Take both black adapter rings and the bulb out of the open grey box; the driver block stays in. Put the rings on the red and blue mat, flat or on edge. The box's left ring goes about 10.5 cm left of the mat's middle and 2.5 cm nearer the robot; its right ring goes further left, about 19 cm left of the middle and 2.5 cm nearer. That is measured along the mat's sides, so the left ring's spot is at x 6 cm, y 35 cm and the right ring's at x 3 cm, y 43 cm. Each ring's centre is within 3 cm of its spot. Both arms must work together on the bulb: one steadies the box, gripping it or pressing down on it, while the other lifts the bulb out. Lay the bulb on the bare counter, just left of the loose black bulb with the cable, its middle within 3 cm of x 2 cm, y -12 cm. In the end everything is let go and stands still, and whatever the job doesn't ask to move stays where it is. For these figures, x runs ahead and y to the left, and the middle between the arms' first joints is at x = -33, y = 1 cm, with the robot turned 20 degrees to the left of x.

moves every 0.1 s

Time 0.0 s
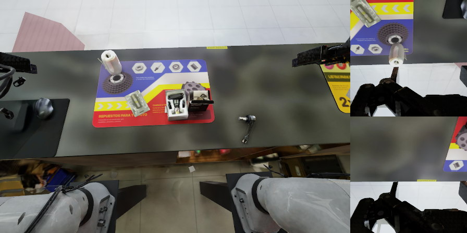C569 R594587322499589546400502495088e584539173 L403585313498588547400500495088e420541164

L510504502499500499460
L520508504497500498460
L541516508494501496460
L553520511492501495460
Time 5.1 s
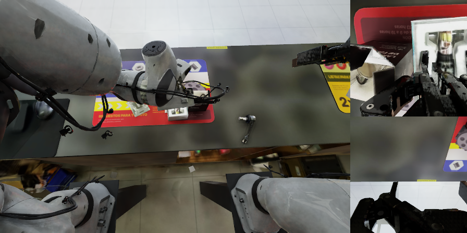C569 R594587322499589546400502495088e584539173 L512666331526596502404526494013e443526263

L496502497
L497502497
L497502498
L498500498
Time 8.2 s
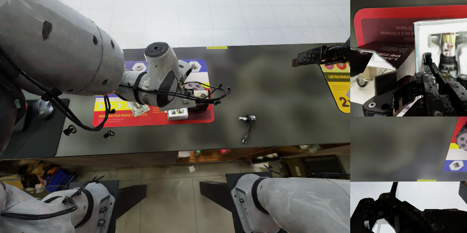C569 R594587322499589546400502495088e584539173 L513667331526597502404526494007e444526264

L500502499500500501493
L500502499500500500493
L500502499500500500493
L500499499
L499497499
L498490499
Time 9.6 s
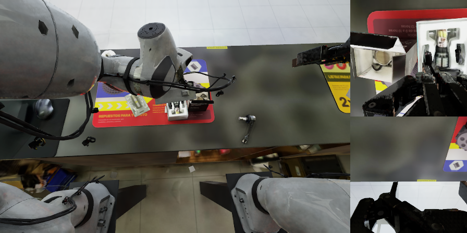C569 R594587322499589546400502495088e584539173 L511652330525597502403525494007e439520254

hold
hold
hold
L490498502499500502493
L481496504498500504493
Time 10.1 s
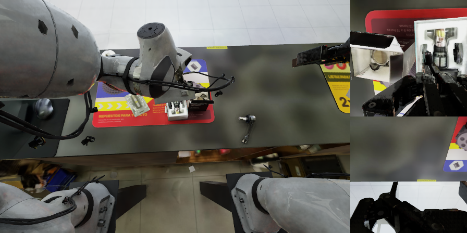C569 R594587322499589546400502495088e584539173 L509652331524597501403524494007e438520254

L461493508497500509493
L450491510497500512493
L442491512496500513493
L443492512496501513493
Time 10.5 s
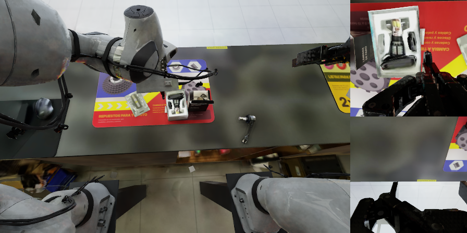C569 R594587322499589546400502495088e584539173 L487649335507600496400507494007e434518252

L443497512496501513493
L444500513496500513493
L444504514496500513493
L444507515496501514493
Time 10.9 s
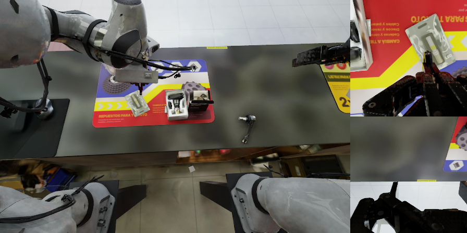C569 R594587322499589546400502495088e584539173 L463650341488599490401487495007e432519255

L445511515496501514493
L445513516496500513493
L446515515496500513493
L448516514496501513493
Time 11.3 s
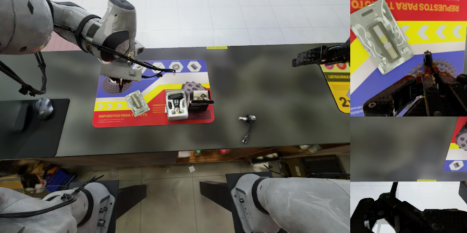C569 R594587322499589546400502495088e584539173 L439656346469594485405468497007e431523263

L462521507498501508493
L472527502499500503493
L482526497
L488521497
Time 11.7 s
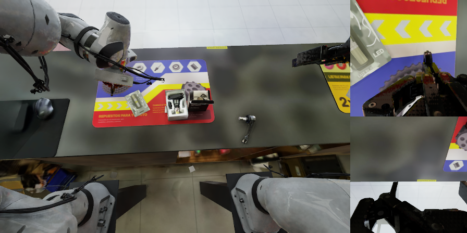C569 R594587322499589546400502495088e584539173 L428666347464592483407463497007e431527270

L497513498
L499510499
L500505500
L500502501
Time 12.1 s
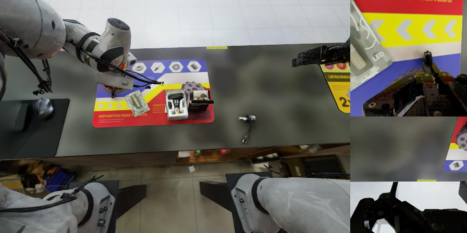C569 R594587322499589546400502495088e584539173 L427670346464592483407463498007e431528272

hold
hold
hold
hold
L500500500500500500514
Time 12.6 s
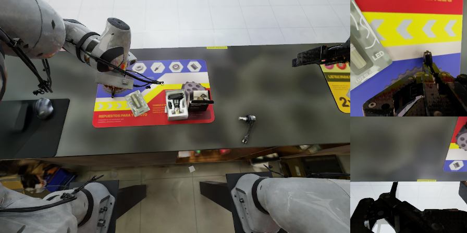C569 R594587322499589546400502495088e584539173 L427670347464592484407463498007e431528272

L500500500500500500506
L500500500500500500506
hold
L502493501502499499500
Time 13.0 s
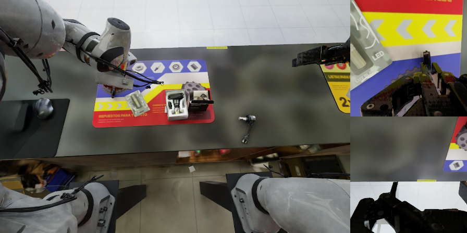C569 R594587322499589546400502495088e584539173 L427669347464592484407463497013e431528271

L505487502503499497500
L512472503503499496500
L517462503502499496500
L533464497502499497500
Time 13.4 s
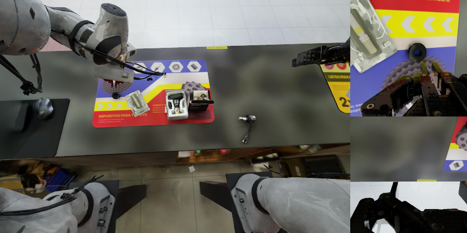C569 R594587322499589546400502495088e584539173 L433657349469594488406468494013e430523265

L546473490502498496500
L558488481502498496500
L559493478503498495500
L560497477503498495500
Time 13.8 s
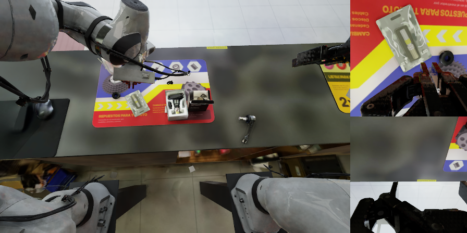C569 R594587322499589546400502495088e584539173 L457652342475596491404474490013e433521258

L561499478503498495500
L560501479503498496500
L561503480503498496500
L559505482503498496500
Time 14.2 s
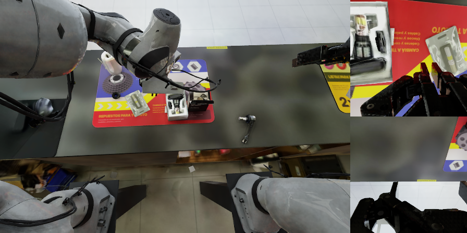C569 R594587322499589546400502495088e584539173 L483652333481598495403480487013e438521256

L556506484503498496500
L539515489502499497500
L524524492
L508524499
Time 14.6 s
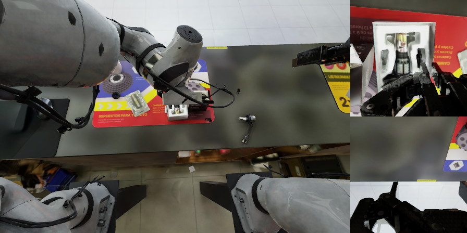C569 R594587322499589546400502495088e584539173 L498659328484599497402484485013e443523258

L504517501
L501504501
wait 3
L500503501
L500505503
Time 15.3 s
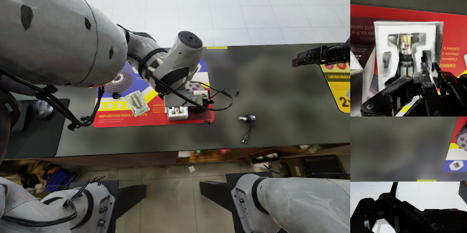C569 R594587322499589546400502495088e584539173 L498663329484599497402484485013e445525261

L500507503
L501506502
L501506500
L501504500
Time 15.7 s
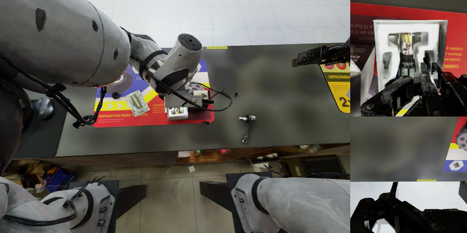C569 R594587322499589546400502495088e584539173 L499665329484599497402484485013e446526262

L500503501
L500503501
L500504500
L499505500
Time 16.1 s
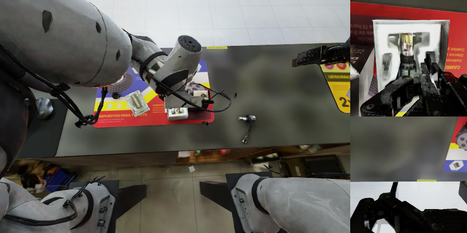C569 R594587322499589546400502495088e584539173 L499666329484599497402484485013e446527263

L498505500
L498503500
hold
hold
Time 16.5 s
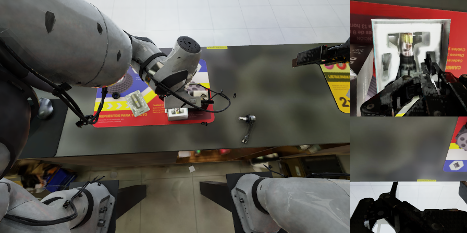C569 R594587322499589546400502495088e584539173 L498667329484599497402484485013e446527263

hold
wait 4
L499501499500500500488
L499502499500500500488
L498502499500499500490
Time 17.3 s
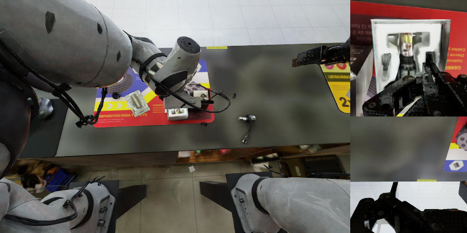C569 R594587322499589546400502495088e584539173 L498667329484599498402484485007e446527263

L499501499500499500493
L499501499500500500493
L499501500500500500493
L499499500
L499496500
L500490500
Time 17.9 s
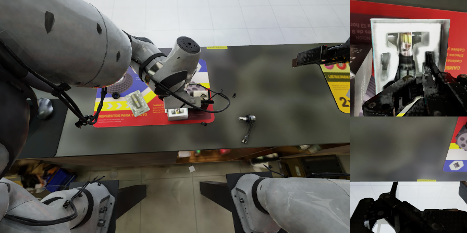C569 R594587322499589546400502495088e584539173 L498667329484599498403484484007e446526263

L501484499
L502476499
L502472499
L502472499
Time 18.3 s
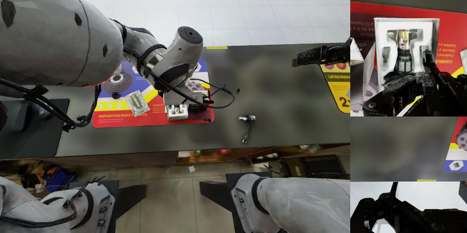C569 R594587322499589546400502495088e584539173 L498658330484599498403484484007e444524259

L503473499
L502485499
L501494499
L501501499
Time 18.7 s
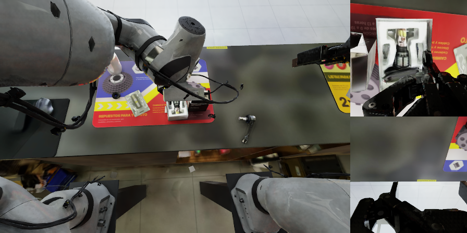C569 R594587322499589546400502495088e584539173 L498652329483599498403483484007e442522256

L503500500
L503498500
L502498500
hold
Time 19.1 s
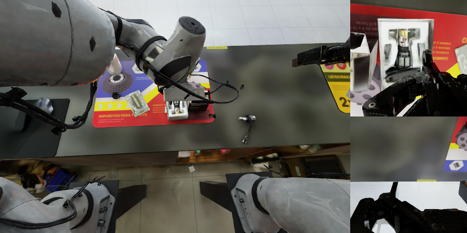C569 R594587322499589546400502495088e584539173 L499653329484599498403484485007e442522256

hold
hold
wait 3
L490500505500506499493
L480500510499512499493
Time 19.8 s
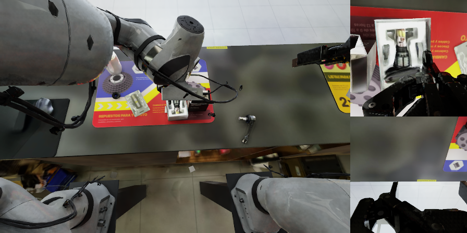C569 R594587322499589546400502495088e584539173 L498652330484599498402484489007e442522256

L467500516499516498493
L463500517500519498493
L462500518500520497493
L462500517500521498493
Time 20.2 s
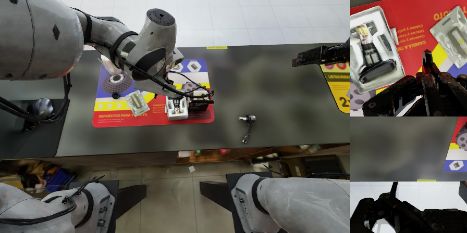C569 R594587322499589546400502495088e584539173 L481652338487599501403487520007e436520255

L462500518499521498493
L463501517499521498493
L463501518499520497493
L463501518499520497493
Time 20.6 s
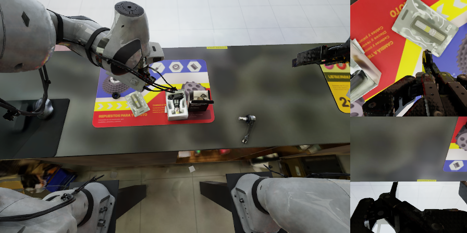C569 R594587322499589546400502495088e584539173 L465652346491600502414491549007e431519255

L465502516499521497493
L467504515500521498493
L473511513500520498493
L477516512499520497493
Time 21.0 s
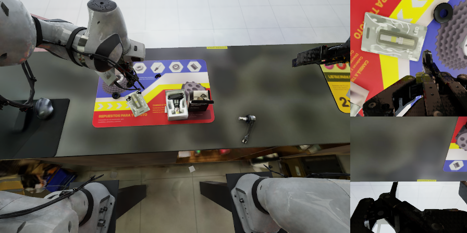C569 R594587322499589546400502495088e584539173 L451655351494600504433494574007e428520258

L488526508499519497493
L496531504500517498493
L504527501500511499493
L501520501500505499493
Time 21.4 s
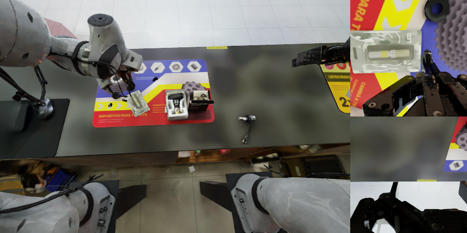C569 R594587322499589546400502495088e584539173 L449666352498600503449496586007e427524265

L498511502
L500511501
L502509501
L501507501
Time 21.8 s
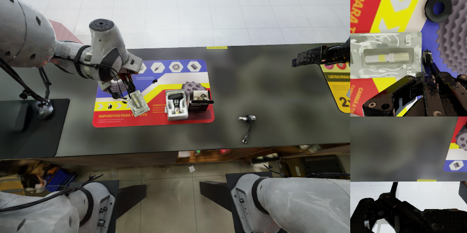C569 R594587322499589546400502495088e584539173 L449669353499600503450497587007e427525268

L500503501
L500503501
L500503501
L500503501
L500503501
L500503501
L500503501
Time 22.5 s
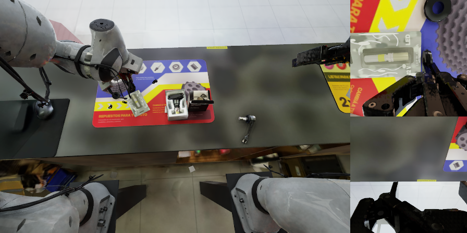C569 R594587322499589546400502495088e584539173 L449669353498600503450496587007e427525268

L499503500
L500502500
L500500500
L500500500500500500514
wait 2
